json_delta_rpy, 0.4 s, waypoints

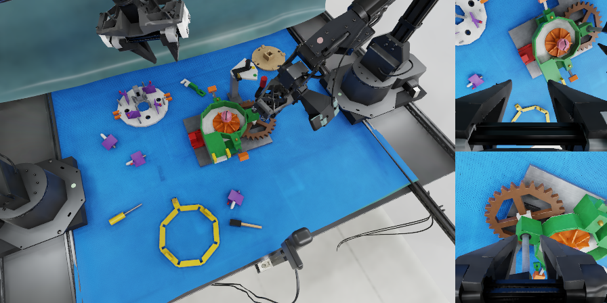R -8 -126 113, 20 14 -97, -41 91 5, 25. L 81 89 283, 6 -26 -96, -44 -87 21, 40. Camera -331 135 646, 42 -20 -89, -39 -92 2

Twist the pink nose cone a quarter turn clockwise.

{"right": {"position": {"x": 3.0, "y": -15.9, "z": -42.1}, "rotation": {"roll": -2.0, "pitch": -2.6, "yaw": 15.3}}, "left": {"position": {"x": -9.1, "y": -28.9, "z": -14.8}, "rotation": {"roll": 2.4, "pitch": 4.8, "yaw": 17.2}, "grip": 0.70}}
